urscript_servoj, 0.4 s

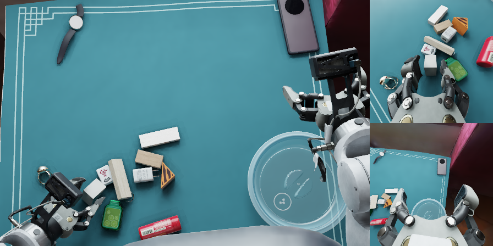R joints -88 -79 93 -127 -78 -4 64, 461 -251 284, 82 10 -56, 14 -99 3, 121. L joints 105 -68 -84 -87 92 -35 5, 319 202 37, 61 -59 -53, -70 -72 -1, 46. Camera 185 6 1092, 25 -2 -97, -7 -100 0
servoj([-1.5422, -1.3709, 1.6300, -2.2233, -1.3545, -0.0641, 1.1097]) # right
rq_move(0) # right
servoj([1.8294, -1.1886, -1.4739, -1.5109, 1.6061, -0.6041, 0.0934]) # left
rq_move(158) # left

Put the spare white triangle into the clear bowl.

servoj([1.8133, -1.1937, -1.4624, -1.4740, 1.6211, -0.5929, 0.1179]) # left
rq_move(160) # left
